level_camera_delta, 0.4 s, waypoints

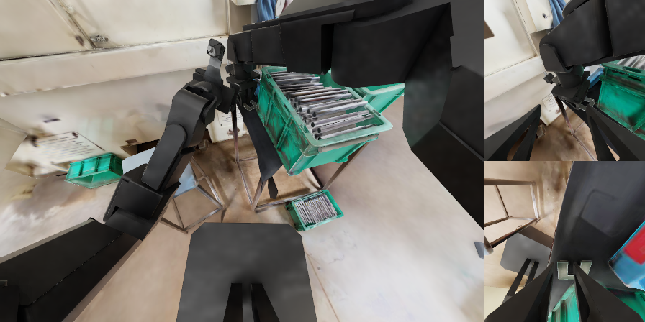R 12 338 466, 8 99 -12, 84 0 55, 29. L -45 225 391, 32 22 92, 91 20 -36, 67. Base. Camera 352, 0 86 50, 100 -1 0

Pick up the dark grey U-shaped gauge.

R500501500500500500471 L500500500500500500499 B500500500
